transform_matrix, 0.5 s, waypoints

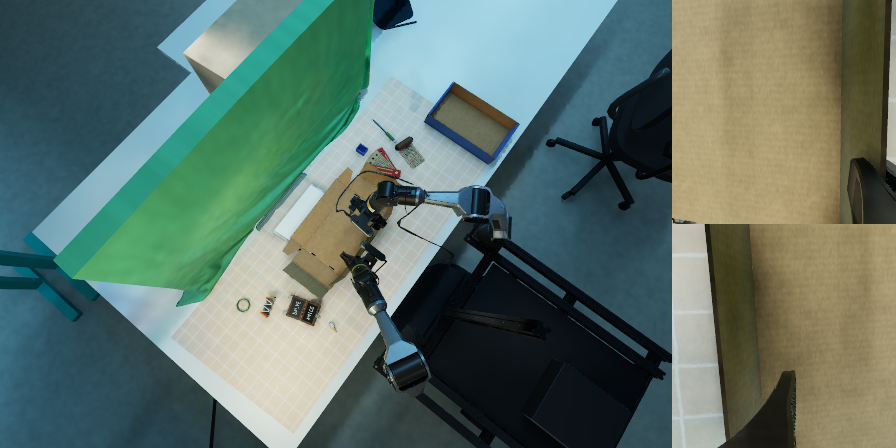R 402 -16 114, 11 27 -96, 99 0 11, 76. L 326 108 90, 26 -25 -93, -96 -4 -26, 2. Camera 319 238 1218, 13 -16 -98, -78 -63 0
right matrix: -0.025 0.994 0.106 0.402 0.964 -0.004 0.267 -0.016 0.266 0.109 -0.958 0.114; gripper: 0.076
left matrix: -0.025 -0.964 0.263 0.326 -0.967 -0.044 -0.253 0.108 0.255 -0.261 -0.931 0.090; gripper: 0.002

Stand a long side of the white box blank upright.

right matrix: -0.025 0.994 0.107 0.402 0.964 -0.004 0.267 -0.016 0.266 0.110 -0.958 0.114; gripper: 0.077
left matrix: -0.002 -0.991 0.131 0.241 -0.969 -0.030 -0.245 0.088 0.247 -0.128 -0.960 0.074; gripper: 0.000
